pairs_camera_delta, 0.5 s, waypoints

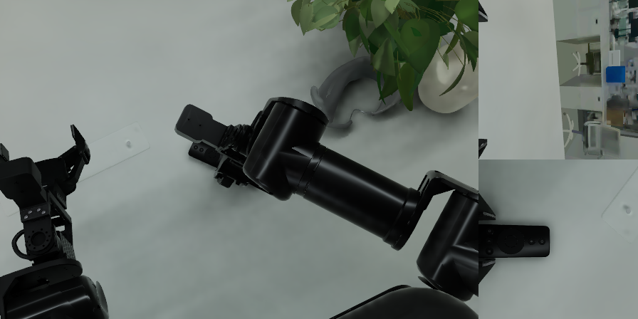R -21 6 1100, -26 11 96, 43 -88 21, 41. L -319 -45 948, -25 -83 51, 97 -25 6, 107. Camera 1089, 0 -22 -97

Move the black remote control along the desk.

R: position x=+0 y=-1 z=+0 rotation rx=+0.1 ry=+0.2 rz=-0.1 grip=-41
